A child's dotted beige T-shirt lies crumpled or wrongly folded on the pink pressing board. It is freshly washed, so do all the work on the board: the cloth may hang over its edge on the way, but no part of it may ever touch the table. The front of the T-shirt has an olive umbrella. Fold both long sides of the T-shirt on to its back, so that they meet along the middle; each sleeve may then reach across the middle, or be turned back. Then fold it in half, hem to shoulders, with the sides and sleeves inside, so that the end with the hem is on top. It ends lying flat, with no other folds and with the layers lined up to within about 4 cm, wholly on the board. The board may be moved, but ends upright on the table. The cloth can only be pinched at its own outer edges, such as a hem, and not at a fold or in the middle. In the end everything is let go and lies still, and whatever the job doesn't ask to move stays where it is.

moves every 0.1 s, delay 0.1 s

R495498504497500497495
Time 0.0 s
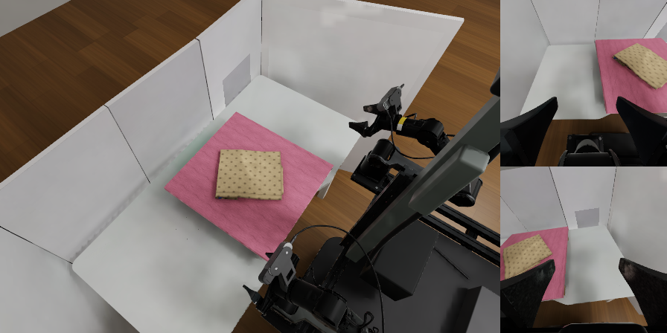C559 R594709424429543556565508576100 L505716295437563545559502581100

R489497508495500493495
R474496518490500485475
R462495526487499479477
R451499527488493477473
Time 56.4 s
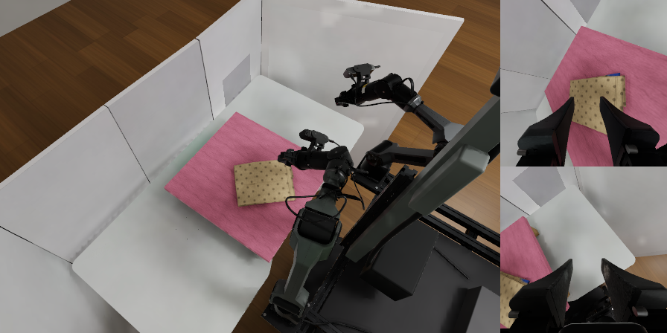C559 R586717449466583544591517538043 L523722386441571538580556519043

L430499464499481488500
L433499460500481488500
L437500455501480488500
L441500451502480488500
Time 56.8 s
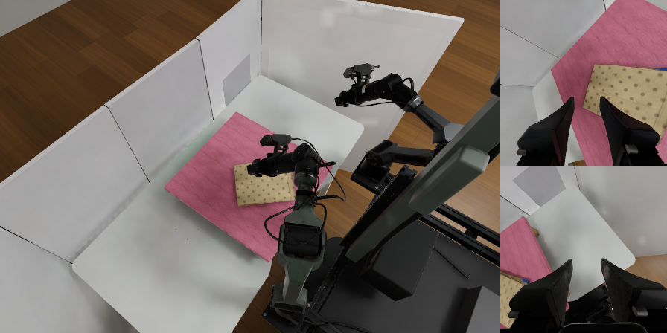C559 R586717449466583544591517538043 L499719372443579523579545541043

L446500446504479487500
L450500442506479487500
L456501438508478488500
L461501435509477488500
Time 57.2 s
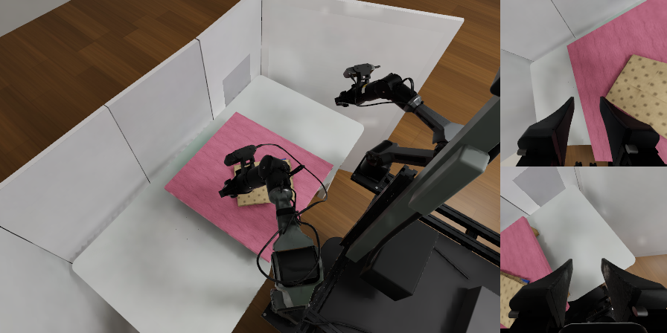C559 R586717449466583544591517538043 L479717349450586513568529568043

L468501432511475489500
L473501431512475490500
L481503430514473492500
L487504431516473493500
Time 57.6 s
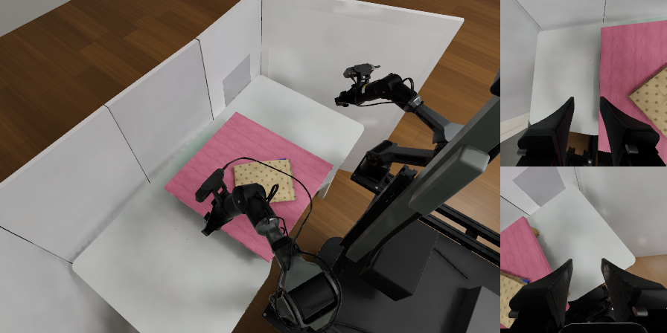C559 R586717449466583544591517538043 L471716327456589511547513588043

L494506434517472495500
L499507438517471496500
L504506445517473499500
L506505451517474501500
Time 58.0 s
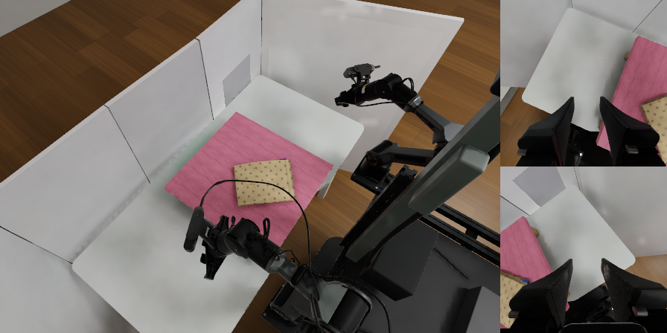C559 R586717449466583544591517538043 L471717304456589512512493599043

L505504465513480503500
L503503477510486503500
L500502490505493502500
L498502497502498502500
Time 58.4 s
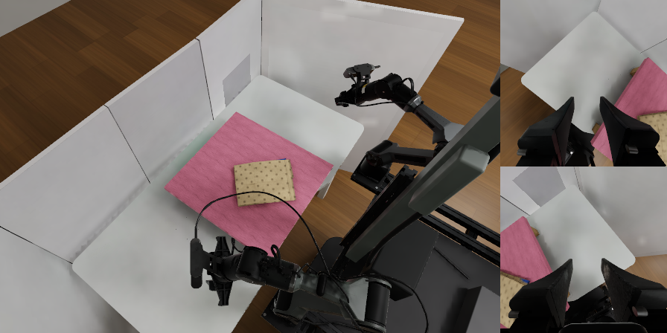C559 R586717449466583544591517538043 L473717294452587513491480598043

L497503500
L497503500
L497503501
L497502501
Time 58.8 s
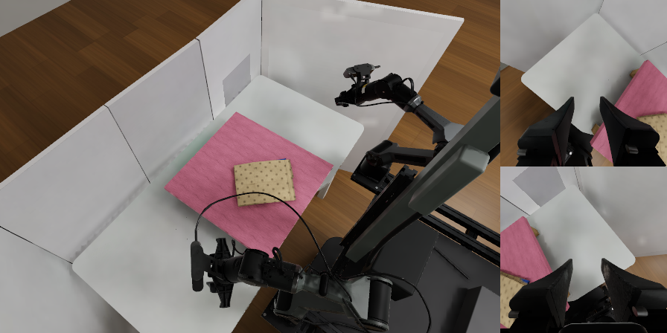C559 R586717449466583544591517538043 L473717294451586513491480598043

L498502501
L498501500
L499501500
hold
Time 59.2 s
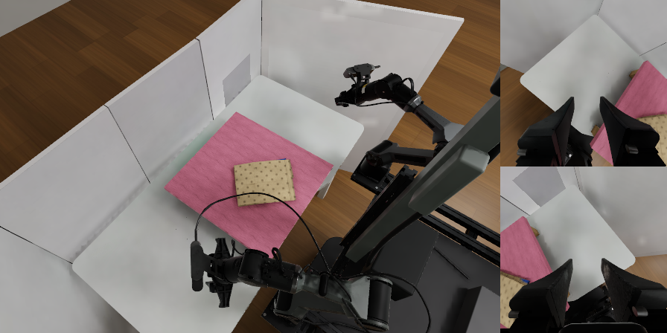C559 R586717449466583544591517538043 L473717294450586514492480598043

hold
hold
hold
hold
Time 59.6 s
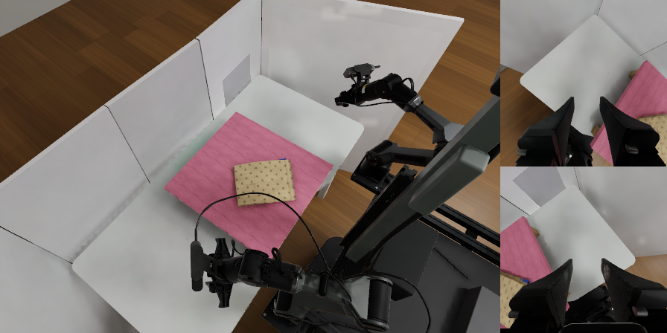C559 R586717449466583544591517538043 L473717294450586514492480598043

hold
hold
hold
hold
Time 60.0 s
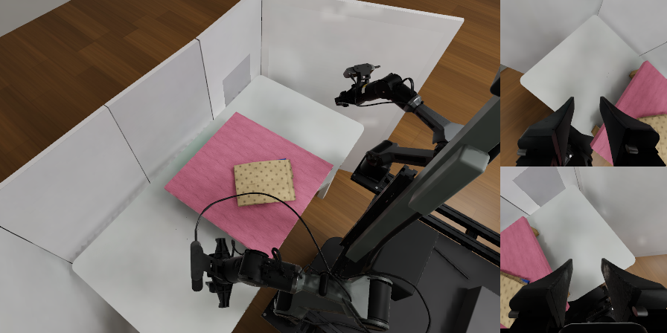C559 R586717449466583544591517538043 L473717294450586514492480598043

hold
hold
hold
hold
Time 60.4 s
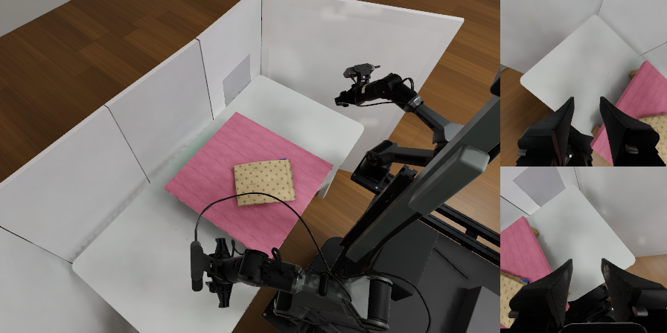C559 R586717449466583544591517538043 L473717294450586514492480598043

done
